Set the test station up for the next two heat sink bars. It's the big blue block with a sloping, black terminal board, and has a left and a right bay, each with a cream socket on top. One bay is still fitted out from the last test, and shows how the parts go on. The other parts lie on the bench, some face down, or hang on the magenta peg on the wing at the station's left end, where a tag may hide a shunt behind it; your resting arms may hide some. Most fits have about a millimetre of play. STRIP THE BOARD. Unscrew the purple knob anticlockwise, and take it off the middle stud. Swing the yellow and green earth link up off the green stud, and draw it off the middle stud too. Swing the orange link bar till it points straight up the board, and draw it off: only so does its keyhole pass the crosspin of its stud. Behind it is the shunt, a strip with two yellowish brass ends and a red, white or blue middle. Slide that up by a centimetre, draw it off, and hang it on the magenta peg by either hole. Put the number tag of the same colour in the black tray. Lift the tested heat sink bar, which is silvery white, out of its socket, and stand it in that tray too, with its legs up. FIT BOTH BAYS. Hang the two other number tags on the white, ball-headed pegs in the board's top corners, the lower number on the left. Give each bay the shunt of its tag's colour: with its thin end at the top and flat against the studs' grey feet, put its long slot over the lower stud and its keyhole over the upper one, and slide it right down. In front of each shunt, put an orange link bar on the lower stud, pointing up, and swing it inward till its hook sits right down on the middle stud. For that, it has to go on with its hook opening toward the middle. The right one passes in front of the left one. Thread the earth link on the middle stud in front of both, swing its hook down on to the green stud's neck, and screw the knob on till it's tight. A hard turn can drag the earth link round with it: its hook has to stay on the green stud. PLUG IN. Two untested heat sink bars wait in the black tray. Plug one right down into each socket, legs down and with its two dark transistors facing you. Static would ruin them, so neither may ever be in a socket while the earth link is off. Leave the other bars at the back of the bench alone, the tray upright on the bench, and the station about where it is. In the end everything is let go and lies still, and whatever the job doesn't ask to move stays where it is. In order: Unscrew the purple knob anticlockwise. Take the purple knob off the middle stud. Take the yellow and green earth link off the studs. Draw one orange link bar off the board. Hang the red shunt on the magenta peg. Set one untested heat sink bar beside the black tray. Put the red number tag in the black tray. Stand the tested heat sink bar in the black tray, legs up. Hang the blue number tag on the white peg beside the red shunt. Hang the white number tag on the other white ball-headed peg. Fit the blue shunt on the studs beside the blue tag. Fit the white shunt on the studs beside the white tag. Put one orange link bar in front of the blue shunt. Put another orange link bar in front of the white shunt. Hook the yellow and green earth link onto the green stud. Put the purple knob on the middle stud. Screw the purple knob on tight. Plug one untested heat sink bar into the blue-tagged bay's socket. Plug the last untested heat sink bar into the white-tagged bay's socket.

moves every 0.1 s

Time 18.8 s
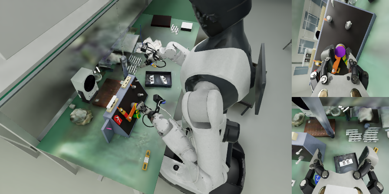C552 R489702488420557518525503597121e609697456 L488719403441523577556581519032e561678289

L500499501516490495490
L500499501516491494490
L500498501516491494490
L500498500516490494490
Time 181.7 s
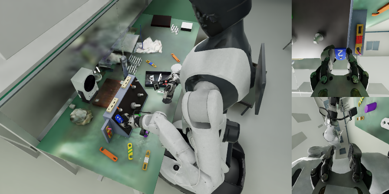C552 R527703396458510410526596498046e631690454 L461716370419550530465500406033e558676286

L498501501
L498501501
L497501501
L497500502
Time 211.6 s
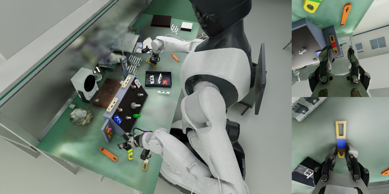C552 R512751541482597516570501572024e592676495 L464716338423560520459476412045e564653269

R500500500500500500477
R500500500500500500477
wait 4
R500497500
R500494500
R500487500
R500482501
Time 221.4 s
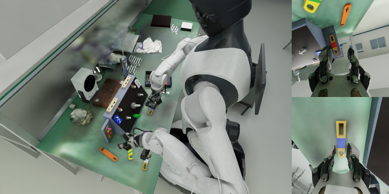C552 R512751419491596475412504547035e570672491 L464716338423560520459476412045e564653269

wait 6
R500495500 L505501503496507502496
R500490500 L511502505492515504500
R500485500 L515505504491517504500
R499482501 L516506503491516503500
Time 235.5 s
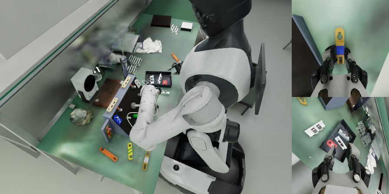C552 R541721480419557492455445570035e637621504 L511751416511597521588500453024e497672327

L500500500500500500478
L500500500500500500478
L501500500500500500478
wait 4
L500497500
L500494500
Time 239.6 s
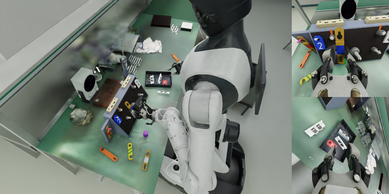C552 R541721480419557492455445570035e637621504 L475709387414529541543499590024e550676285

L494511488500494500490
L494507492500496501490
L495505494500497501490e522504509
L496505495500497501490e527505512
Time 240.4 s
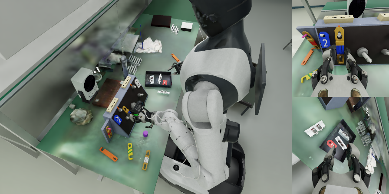C552 R541721480419557492455445570035e637621504 L472713382410527534535500594024e564679291

L499503497
L499501498
hold
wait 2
L499502500
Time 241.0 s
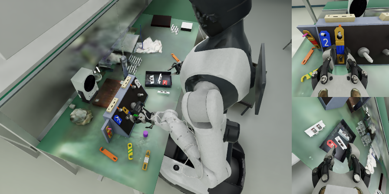C552 R541721480419557492455445570035e637621504 L472714382410527533534500594024e567679293

L498503501499502500490
L496502501
L494501501e506503506
L497501501e507502507
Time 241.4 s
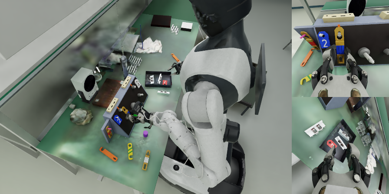C552 R541721480419557492455445570035e637621504 L470715383410527535536501593024e567680294

L499501499
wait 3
L500501499
L499501500
L498501500
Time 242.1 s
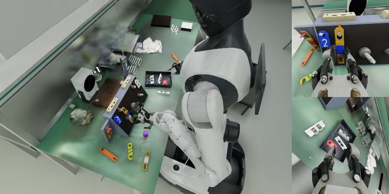C552 R541721480419557492455445570035e637621504 L470715382410528534536501593024e568680294

L498500501
L498501501
L497501501e505502506
L497501501e506502506
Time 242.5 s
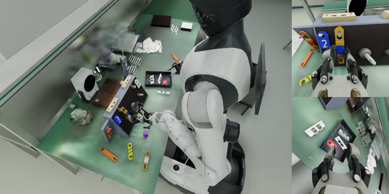C552 R541721480419557492455445570035e637621504 L469715383410527535536501593023e568681295

L498501500
L498502501
L498501501
L497500501
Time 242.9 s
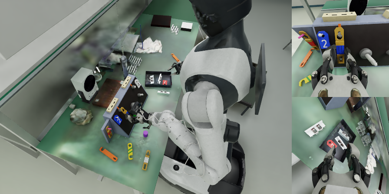C552 R541721480419557492455445570035e637621504 L469716383410528534536501593023e569681296

L497501501
L497501501
L497501501
L497500501
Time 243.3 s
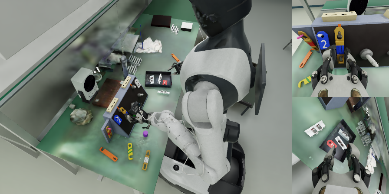C552 R541721480419557492455445570035e637621504 L468716383410528534536501593023e568682297

L497500501
L497501501
L497501501
L498500501
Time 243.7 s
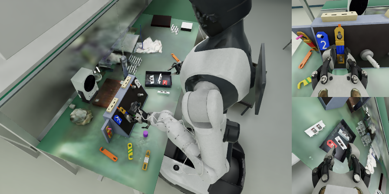C552 R541721480419557492455445570035e637621504 L467717383410528534536501593023e567682297

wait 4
L499500501
L499501501
L498501501
L498501502
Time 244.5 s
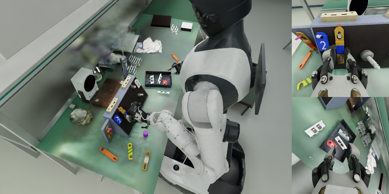C552 R541721480419557492455445570035e637621504 L466717384410527534536501593023e567682298

L498501501
L498501501
L498502501
L497502501
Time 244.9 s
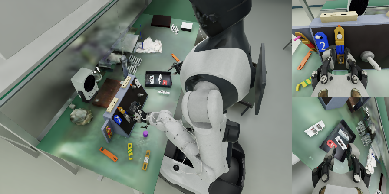C552 R541721480419557492455445570035e637621504 L465717384410527534536501593023e566683298

L498501501
L498501501
L498501501
hold
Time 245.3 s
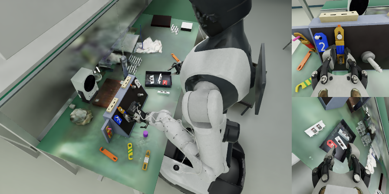C552 R541721480419557492455445570035e637621504 L465717384410527534536501593023e566683299

hold
L500500500
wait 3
L500501500
L501502500498500500490
L502502499
L502503499
L502503499
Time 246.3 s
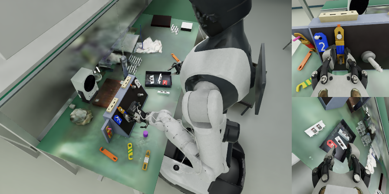C552 R541721480419557492455445570035e637621504 L465718384410528534536502593023e566683299

L502504499
L502504499
L503505499
L503505499
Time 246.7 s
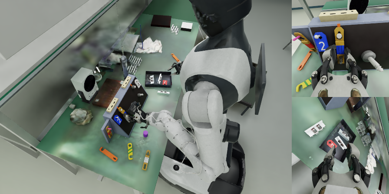C552 R541721480419557492455445570035e637621504 L465718384410527534536502593023e566683299

L503506499
L503505499
L503505498
L502504499
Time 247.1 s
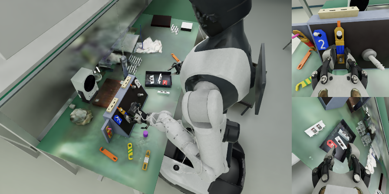C552 R541721480419557492455445570035e637621504 L466719384410528534536502593023e567683299

L501502500
hold
L501502500
hold
L501501500500500500514
L501501500500500500513
L501501500500500500510
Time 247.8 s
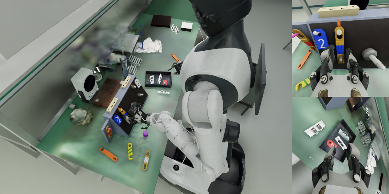C552 R541721480419557492455445570035e637621504 L466720384410528534536503593034e567683299

hold
hold
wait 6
L504497498
L509494496
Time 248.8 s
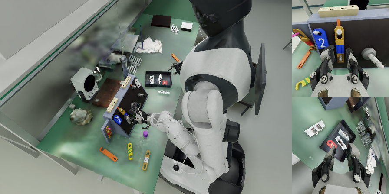C552 R541721480419557492455445570035e637621504 L467720384410528534536502593035e567683299

L514491495
L516490494
L518494495495506500506
L520498495490513500506
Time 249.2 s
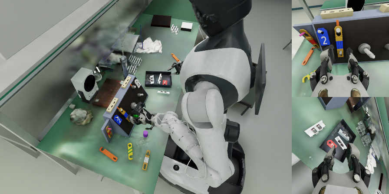C552 R541721480419557492455445570035e637621504 L474717382412529538541506591038e570678292

L524503494487515500500
L527506493486514501500e497477473
L530510492486513501500e499478476
L530512489485513500500
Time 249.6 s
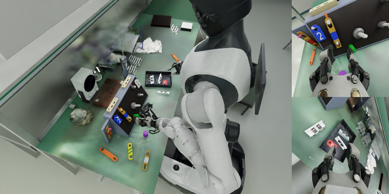C552 R541721480419557492455445570035e637621504 L485719379420537548558524578040e567669281

L525513486485513500500
L519511483485512500500
L515512479483510500500
L513511479483510501500
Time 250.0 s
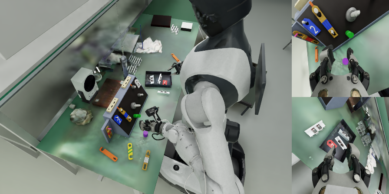C552 R541721480419557492455445570035e637621504 L493725372428549550569540560040e562659272

L511511478483510500500
L509511476483510499500
L507510476483509498500
L507511476483509498500
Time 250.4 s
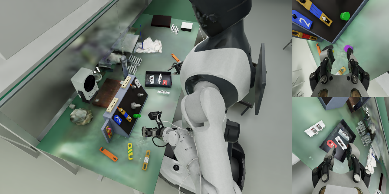C552 R541721480419557492455445570035e637621504 L497730362436563545577550539040e555651267

L505510476483508498500
L504510475482508497500e486485494
L503508477483508496500
L502508476483507496500
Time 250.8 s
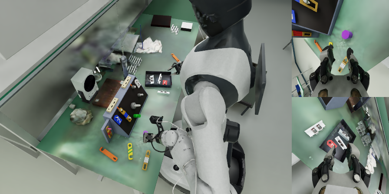C552 R541721480419557492455445570035e637621504 L499734353444575536583553519040e549645264

L500507476483506495500
L499507477483506494500
L497505479484506494500
L496505479484506493500
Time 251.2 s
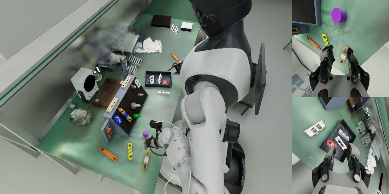C552 R541721480419557492455445570035e637621504 L501739342455587519589546499040e542642264

L495504479485505492500
L493503480485504492500
L492503480485504491500
L492503482487503490500
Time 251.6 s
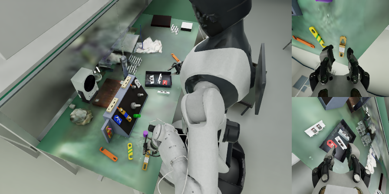C552 R541721480419557492455445570035e637621504 L501741332472596499595527483040e537645265

L492500490493502495500
L492500491494501496500
L496502488491501492500
L493501489492501493500
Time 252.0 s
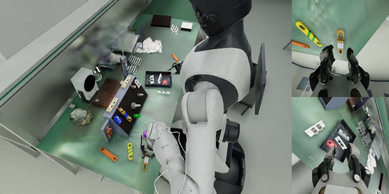C552 R541721480419557492455445570035e637621504 L500742327483598488597514478040e535648267

L493500495496501497500
L494500495496500498500
L497501495496500496500
L496500495496500496500e488501503
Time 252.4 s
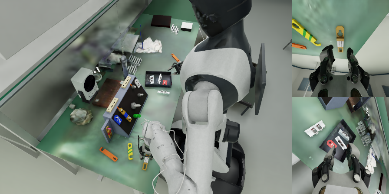C552 R541721480419557492455445570035e637621504 L500743325489598482597507477040e534651268

L496500494496500496500e486498503
L494500493496501497500
L495500493496500496500
L496499496497500498500
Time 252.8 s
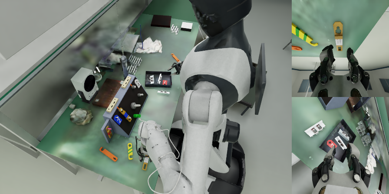C552 R541721480419557492455445570035e637621504 L499743322495597477597500477040e530652270

L496499499e491495501
L498500500e492493500
L497499498
L498499499
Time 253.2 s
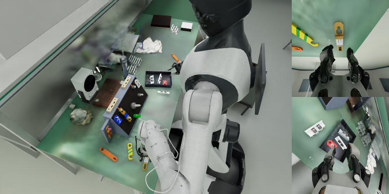C552 R541721480419557492455445570035e637621504 L499743322495597477597500477040e528651270

L498499499
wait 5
L500502500
L500505500
L499507500
L500507501e493498501
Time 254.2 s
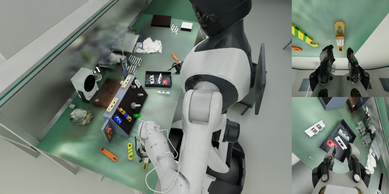C552 R541721480419557492455445570035e637621504 L499745322494597476597500477040e528651270

L500505501e491496501
L499504499
L499506500
L500507501
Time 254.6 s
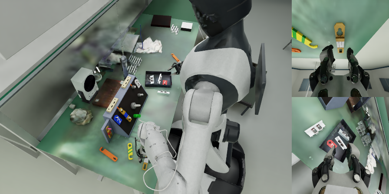C552 R541721480419557492455445570035e637621504 L498747322494597476597500477040e526651271

L500507502
L500506501e494498501
L500504501e493496501
L499502499
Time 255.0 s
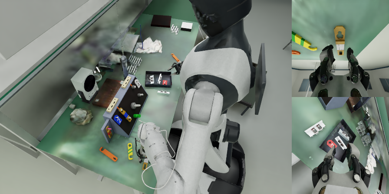C552 R541721480419557492455445570035e637621504 L498749322494597476597500477040e525651271

L500504500
L500506500
L500505501
L500504501
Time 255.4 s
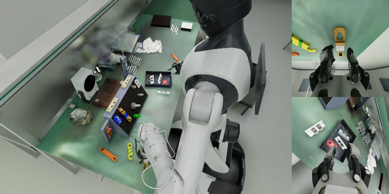C552 R541721480419557492455445570035e637621504 L498750322494597476597500477040e525652272

L500504501e495499501
L501504502e494498501
L499502500
L499502500
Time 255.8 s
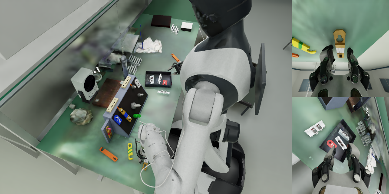C552 R541721480419557492455445570035e637621504 L498752322494597476597500477040e523652272

hold
L500500500
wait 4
L500499500
L500499500500500500460
L500499500500500500460
